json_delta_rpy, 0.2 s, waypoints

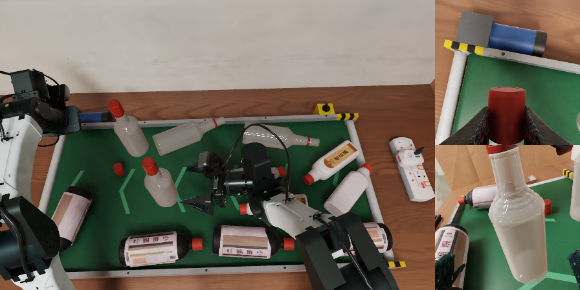R 334 47 167, 3 98 -17, 98 -7 -18, 94. L 521 386 170, 47 12 -87, 19 -98 -3, 28. Camera 78 -37 843, 48 1 -88, -1 -100 -2

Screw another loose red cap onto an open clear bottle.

{"right": {"position": {"x": -15.2, "y": -20.4, "z": 28.1}, "rotation": {"roll": -1.9, "pitch": 0.4, "yaw": 0.6}}, "left": {"position": {"x": -16.5, "y": -26.5, "z": 21.7}, "rotation": {"roll": 1.8, "pitch": -1.2, "yaw": -5.5}, "grip": 0.00}}
